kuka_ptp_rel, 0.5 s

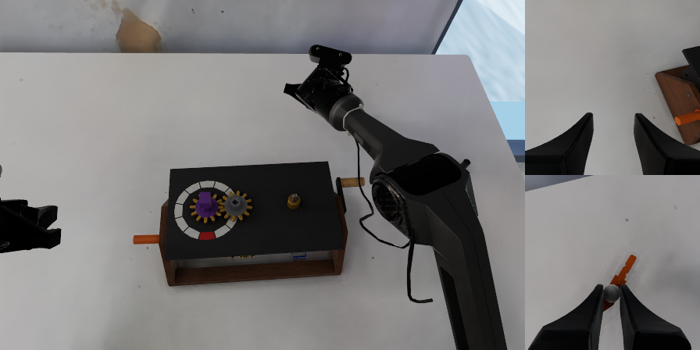R joints 26 142 -118 -36 46 64, 583 -159 53, 59 -23 -77, -36 -93 0, 15. L joints 30 53 -35 -38 51 59, 241 311 197, 64 -15 -75, -22 -98 0, 39. Camera 2 4 683, 52 -3 -85, -2 -100 2

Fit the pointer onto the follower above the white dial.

R: PTP_REL {A1 4.43, A2 -9.04, A3 5.92, A4 -0.09, A5 -0.66, A6 0.75}
R: GRIP(0.0)
L: GRIP(40.5)
